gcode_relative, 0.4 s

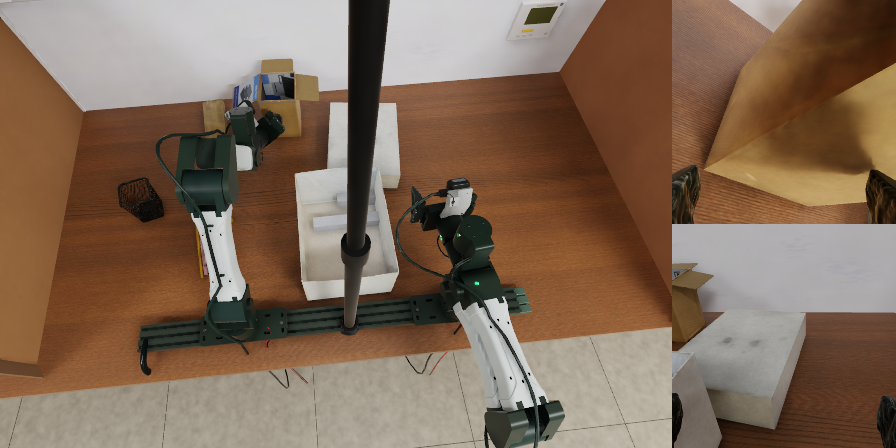R 240 -217 188, 99 12 -8, 12 -99 -5, 93. L 574 178 76, 85 -25 -46, 9 -79 60, 82. Camera -190 34 890, 46 -3 -89, -9 -100 -2

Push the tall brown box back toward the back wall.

T2 G91 G1 X9.6 Y2.4 Z-0.3 A-0.1 B-0.3 C0.9 S81.5
